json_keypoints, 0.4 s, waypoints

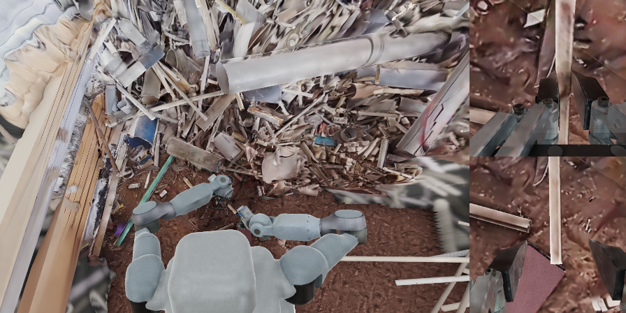R 282 -93 137, 28 21 -94, 61 -80 0, 57. L 402 -1 91, 0 0 -100, 61 -79 0, 13. Camera 33 -49 1522, 41 -2 -91, -8 -100 -1
{"right": {"points": [248.6, -118.1, 248.9, 258.9, -62.1, 136.5, 305.5, -123.1, 136.6]}, "left": {"points": [402.3, -0.4, 211.1, 412.5, -13.8, 91.2, 392.0, 12.6, 91.1]}}

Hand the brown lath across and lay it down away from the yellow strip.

{"right": {"points": [257.6, -110.5, 201.7, 270.4, -59.1, 89.2, 310.0, -111.2, 88.9]}, "left": {"points": [402.0, -0.4, 211.0, 410.3, -11.3, 91.1, 393.7, 10.1, 91.0]}}
